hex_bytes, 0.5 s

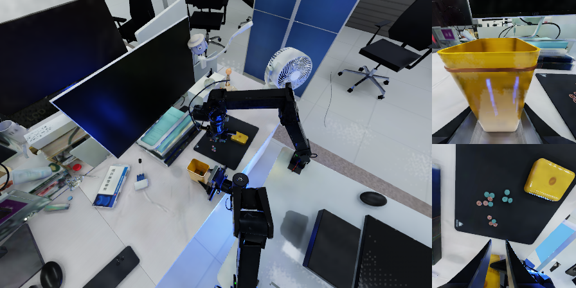R 7 646 418, 4 100 -1, 97 -4 -22, 23. L -58 697 255, -89 15 44, 45 0 89, 58. Camera 735, 0 85 52, 100 0 0

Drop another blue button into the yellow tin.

9D48909608078007F0BB48078097FB80C7FE7F8CCC
